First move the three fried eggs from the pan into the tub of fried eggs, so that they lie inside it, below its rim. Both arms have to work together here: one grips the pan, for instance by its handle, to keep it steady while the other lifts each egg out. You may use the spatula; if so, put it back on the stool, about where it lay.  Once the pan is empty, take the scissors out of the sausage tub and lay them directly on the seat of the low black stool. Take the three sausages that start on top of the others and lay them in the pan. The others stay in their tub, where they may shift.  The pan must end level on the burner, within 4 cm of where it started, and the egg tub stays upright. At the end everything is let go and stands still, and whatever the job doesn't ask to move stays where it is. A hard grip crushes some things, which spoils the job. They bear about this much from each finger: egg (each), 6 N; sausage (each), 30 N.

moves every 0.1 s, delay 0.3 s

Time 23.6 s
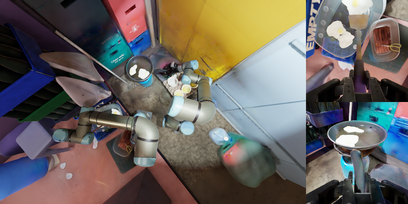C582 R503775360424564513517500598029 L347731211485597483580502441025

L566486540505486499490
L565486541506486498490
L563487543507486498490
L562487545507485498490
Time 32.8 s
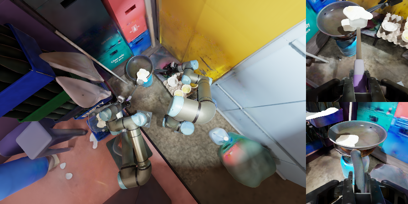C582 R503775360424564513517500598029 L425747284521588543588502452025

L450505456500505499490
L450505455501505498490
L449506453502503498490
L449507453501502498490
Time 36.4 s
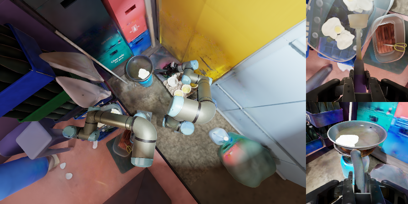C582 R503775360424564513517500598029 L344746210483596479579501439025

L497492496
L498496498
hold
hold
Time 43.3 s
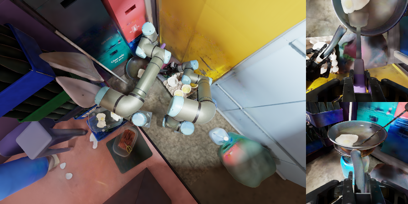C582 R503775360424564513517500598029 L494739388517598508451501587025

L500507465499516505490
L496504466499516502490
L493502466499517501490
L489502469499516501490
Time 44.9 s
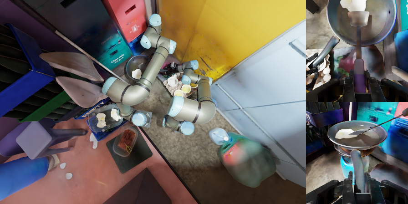C582 R503775360424564513517500598029 L487744398498600496445502583025

L498500504
hold
hold
hold
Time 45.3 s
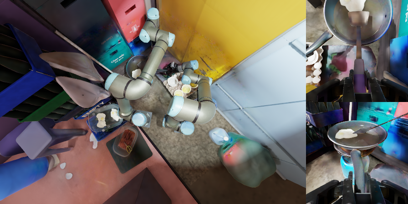C582 R503775360424564513517500598029 L483744406496600495435502576025

L497503505500497500490
L494505509500494500490
L487511519499487500490
L482516525498483501490
L482518523498484501490
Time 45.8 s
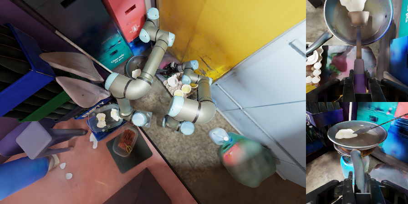C582 R503775360424564513517500598029 L483745406496600494434502575025

L486517516499488500490
L493514507501494500490
L497512504
L496510494500500501490
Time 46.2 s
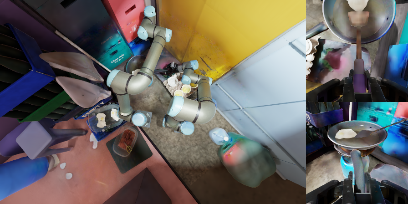C582 R503775360424564513517500598029 L477750414497600492421502561025

L492507488498500501490
L487508483497499501490
L485507484497498502490
L484507485498498502490
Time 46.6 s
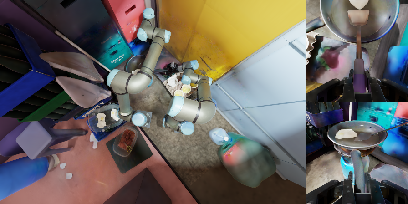C582 R503775360424564513517500598029 L475755414497600492419502558025

L484507486498497502490
L484507485498497502490
L483507485497497502490
L484506486497498502490
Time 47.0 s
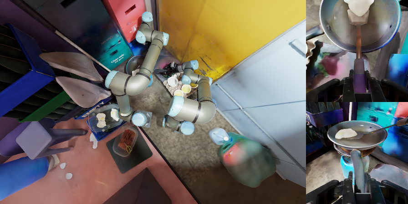C582 R503775360424564513517500598029 L470758409495599488418502557025

L485506487497498501490
L489507489497499502490
L491508490496499503490
L496512495492500505490
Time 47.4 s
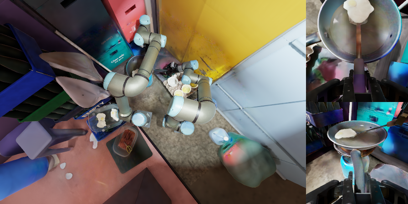C582 R503775360424564513517500598029 L464761404493598484416503554025

L499517499490500506490
L503506505490500506490
L504493507493500505490
L506478508495500504490
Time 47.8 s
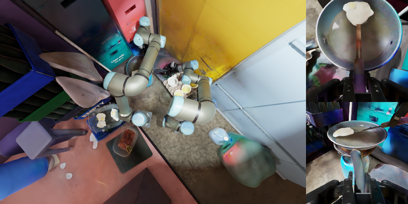C582 R503775360424564513517500598029 L462765401489597477415503553025

L505473508497500502490
L504475506
L503482505499500501490
L501492501
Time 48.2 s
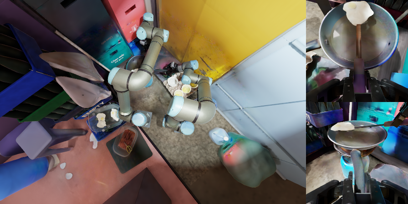C582 R503775360424564513517500598029 L463762403483594469415502552025

L501497501
hold
hold
hold
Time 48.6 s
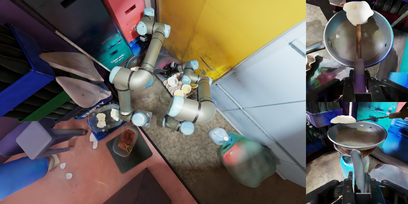C582 R503775360424564513517500598029 L464756405482593467415502552025

L498499495500504500490
L495498490500508500490
L489494475500519500490
L484491465500526500490
L479490453500535500490
L477490449500538500490
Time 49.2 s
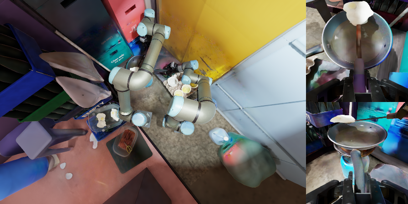C582 R503775360424564513517500598029 L463756402480593468418502558025

L476490446500541500490
L476490446500541500490
L477490447500540500490
L478491447500540500490
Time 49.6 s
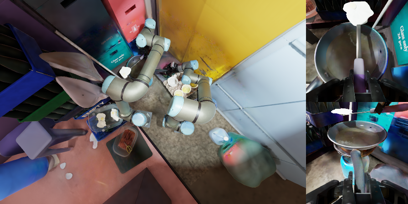C582 R503775360424564513517500598029 L455753386469593479450503586025

L480491449500540500490
L480492450500541500490
L481493451501541500490
L481494451501541501490
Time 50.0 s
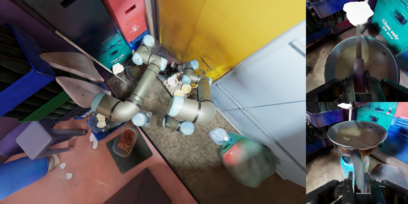C582 R503775360424564513517500598029 L447750366463593497498503600025

L482496452501541501490
L482497453500540501490
L482499451500540500490
L482500450500540500490
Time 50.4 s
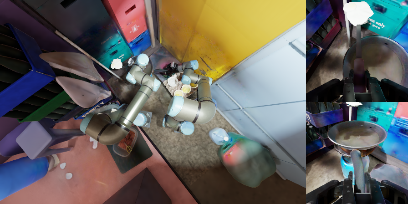C582 R503775360424564513517500598029 L441748348466593516548502588025

L483501447499541500490
L484502445499541499490
L485502440498541499490
L486502437499540498490
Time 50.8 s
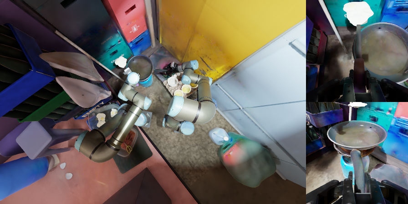C582 R503775360424564513517500598029 L434747331478592531585503553025

L486501434499539499490
L486501432499537499490
L485500436499533500490
L485500440499529501490
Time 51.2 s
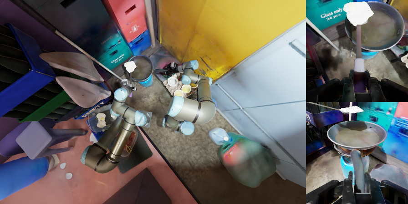C582 R503775360424564513517500598029 L429748309497593536600502504025

L481500447500523502490
L478500451500520502490
L470500456499514502490
L466500458498511501490
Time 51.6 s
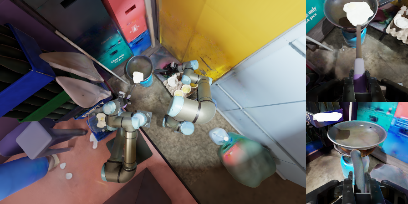C582 R503775360424564513517500598029 L424748286511594533593502464025

L457501458499507500490
L451502456500505499490
L445503453501502498490
L444503452
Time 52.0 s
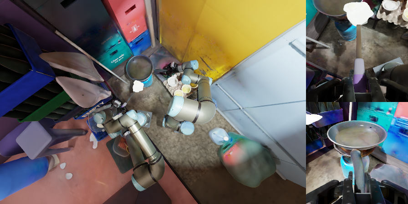C582 R503775360424564513517500598029 L413748269514595529585503448025

L444504450502499499490
L445505450
L445506448501498500490
L446506447
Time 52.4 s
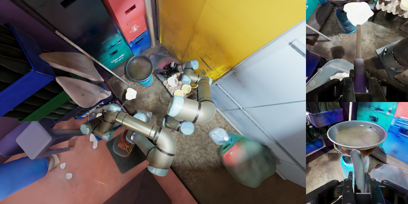C582 R503775360424564513517500598029 L394749252517594529584502445025

L447507445499497500490
L448508445
L449509445499497500490
L450508444500497500490
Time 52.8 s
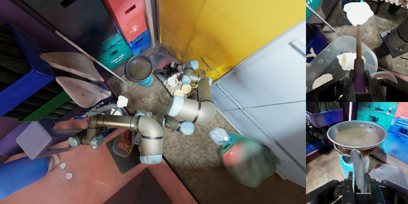C582 R503775360424564513517500598029 L374751233517594531585502447025

L451508444500495501490
L451508443499495501490
L458508453494496504490
L465508462490497506490
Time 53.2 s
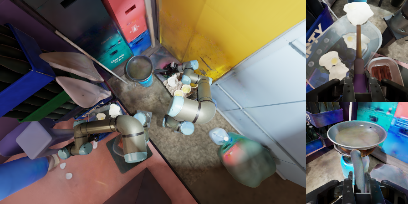C582 R503775360424564513517500598029 L356755213516594531587502450025

L484506487485498508490
L498505504484499508490
L510500519483500508490
L510498520483500509490
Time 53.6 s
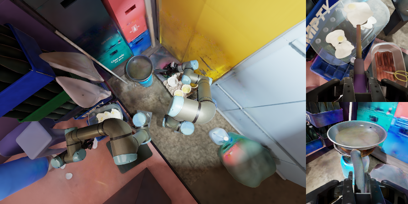C582 R503775360424564513517500598029 L341757197509597523589503455025

L511490522482500509490
L511483523482500510490
L511476522482500509490
L511476521483500509490
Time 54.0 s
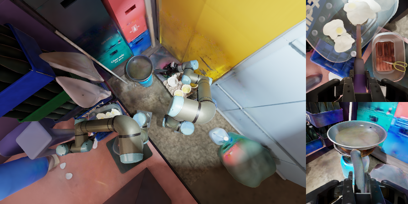C582 R503775360424564513517500598029 L343758202499600502589502455025

L505480508486500507490
L500484497490500506490
L494486487493500504490
L493484486494500503490
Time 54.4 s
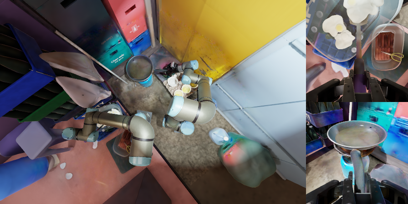C582 R503775360424564513517500598029 L347750210488597480589502454025

L491479483497500501490
L491475481
L493478485502500499490
L495484490
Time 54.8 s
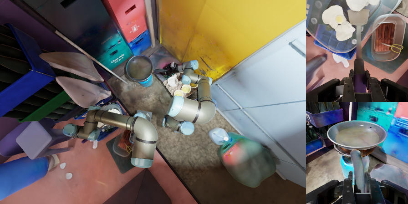C582 R503775360424564513517500598029 L345745206483594471589502454025

L498492495
L499497498
L501500500
hold
